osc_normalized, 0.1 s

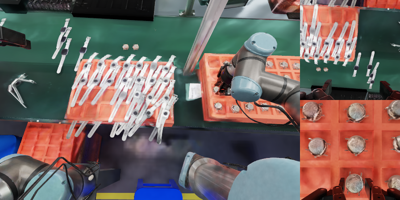R 414 -318 88, 5 -1 -100, -100 3 -5, 40. L 368 370 416, 49 0 -87, -1 100 0, 88. Camera 76 -5 737, 39 1 -92, 1 -100 -1

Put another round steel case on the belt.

[-0.003, 0.000, -0.006, 0.000, 0.000, 0.000, 0.09, 0.000, 0.000, 0.000, 0.000, 0.000, 0.000, -1.00]
